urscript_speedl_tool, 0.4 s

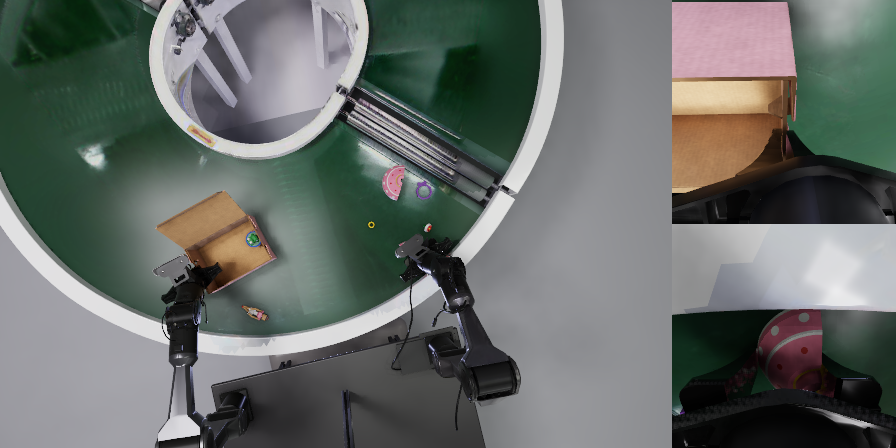R 235 1174 -34, -12 98 15, -78 0 -63, 52. L -358 1097 -77, -27 87 41, -87 -4 -50, 3. Camera 1189, 1 100 4, 100 -1 0

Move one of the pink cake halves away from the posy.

speedl(in_tool([-0.005, -0.001, -0.012, 0.00, 0.00, 0.00]), a=5) # right
rq_move(104) # right
speedl(in_tool([0.003, 0.003, 0.003, -0.01, 0.00, 0.01]), a=5) # left
rq_move(147) # left
